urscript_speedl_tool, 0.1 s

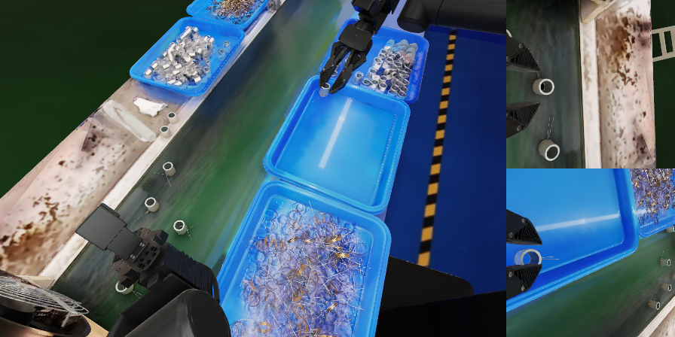R 202 516 581, -47 70 -53, -75 0 66, 25. L -248 541 144, -61 71 35, 50 0 87, 39. Camera 596, 0 85 52, 100 0 0

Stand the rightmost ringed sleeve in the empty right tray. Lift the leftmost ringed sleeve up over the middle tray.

speedl(in_tool([-0.097, -0.044, -0.008, 0.08, -0.01, -0.01]), a=5) # right
rq_move(221) # right
speedl(in_tool([0.010, -0.002, -0.001, 0.00, 0.00, 0.00]), a=5) # left
rq_move(160) # left
